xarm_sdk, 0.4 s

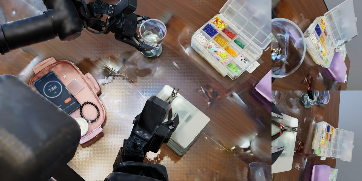R 357 -94 186, 81 7 -58, 9 -100 1, 51. L 577 96 82, 45 -74 -50, -86 -52 0, 74. Camera 93 -199 1027, 30 22 -93, 60 -80 0
right.set_servo_cartesian([356.9, -93.9, 185.6, 179.3, -54.4, 5.5])
right.set_gripper_position(408)
left.set_servo_cartesian([576.7, 95.7, 81.9, -179.9, -60.3, -58.9])
left.set_gripper_position(589)

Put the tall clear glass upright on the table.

right.set_servo_cartesian([354.0, -85.8, 183.2, 179.5, -54.1, 5.4])
right.set_gripper_position(396)
left.set_servo_cartesian([574.9, 95.4, 74.1, -180.3, -60.1, -58.8])
left.set_gripper_position(397)
